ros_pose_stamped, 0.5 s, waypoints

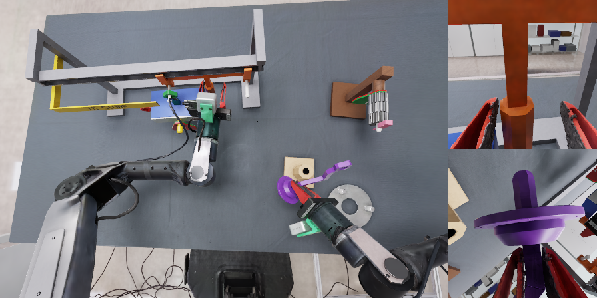R 291 -157 178, 67 44 -60, 7 77 64, 13. L 548 52 196, 99 -13 -6, -13 -99 -3, 50. Camera 304 -8 717, 15 7 -99, -2 -100 -7
right_pose: {position: {x: 0.2911, y: -0.1569, z: 0.1783}, orientation: {x: 0.151, y: 0.881, z: 0.306, w: 0.327}}
right_gripper: {position: 0.0126}
left_pose: {position: {x: 0.5481, y: 0.0517, z: 0.1957}, orientation: {x: 0.726, y: -0.058, z: 0.684, w: 0.034}}
left_gripper: {position: 0.0503}

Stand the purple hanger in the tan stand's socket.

right_pose: {position: {x: 0.2930, y: -0.1867, z: 0.1682}, orientation: {x: -0.089, y: 0.866, z: 0.204, w: 0.448}}
right_gripper: {position: 0.0000}
left_pose: {position: {x: 0.5481, y: 0.0516, z: 0.1958}, orientation: {x: 0.726, y: -0.058, z: 0.684, w: 0.034}}
left_gripper: {position: 0.0507}
